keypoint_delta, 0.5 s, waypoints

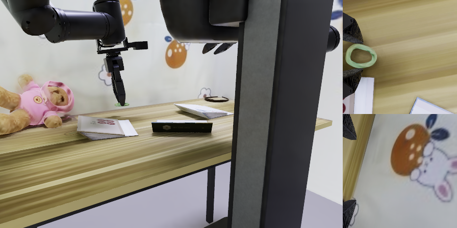R 161 14 1139, -64 57 51, 64 3 77, 92. L -185 180 892, 12 99 6, 37 1 -93, 41. Camera 240, 0 24 97, 100 0 0

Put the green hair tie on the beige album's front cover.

L494497412468502502476502477
